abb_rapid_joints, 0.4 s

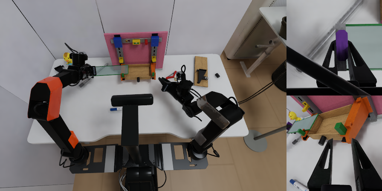R joints 28 93 -18 -67 5 33, 337 -148 130, 84 52 -17, 34 -75 -57, 27. L joints -11 102 -71 9 8 -9, 439 265 114, 72 -1 -70, 0 -100 2, 15. Camera -147 -32 806, 49 -1 -87, -5 -100 -1
T_ROB_R: MoveAbsJ [27.9,92.8,-18.1,-67.1,4.6,32.6], vmax, fine, tool0;
T_ROB_R: g_MoveTo 26.7;
T_ROB_L: MoveAbsJ [-11.3,101.6,-70.6,9.3,8.1,-8.5], vmax, fine, tool0;
T_ROB_L: g_MoveTo 14.9;

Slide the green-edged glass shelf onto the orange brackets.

T_ROB_R: g_MoveTo 27.5;
T_ROB_L: MoveAbsJ [-20.4,104.8,-75.5,11.9,13.6,-13.8], vmax, fine, tool0;
T_ROB_L: g_MoveTo 0.0;
